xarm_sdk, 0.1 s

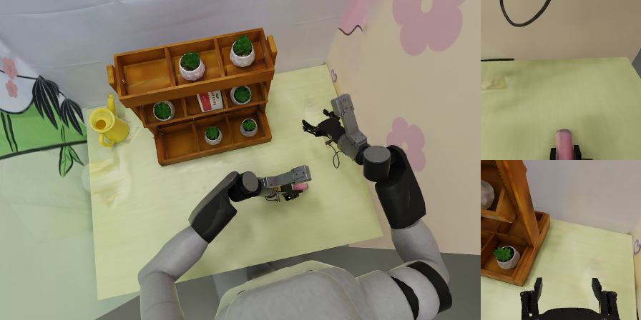R 458 -303 186, 81 13 -58, 16 -99 0, 70. L 286 -203 46, -12 -73 -67, -99 14 2, 26. Camera 182 39 993, 26 -9 -96, -31 -95 0
right.set_servo_cartesian([457.9, -303.2, 186.4, -179.5, -54.8, 8.8])
right.set_gripper_position(850)
left.set_servo_cartesian([285.9, -202.7, 46.2, 178.6, -47.6, -97.3])
left.set_gripper_position(309)

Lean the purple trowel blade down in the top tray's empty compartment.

right.set_servo_cartesian([457.9, -303.0, 186.4, -179.4, -54.8, 8.8])
left.set_servo_cartesian([306.8, -181.2, 102.7, 179.4, -47.6, -97.2])
left.set_gripper_position(0)
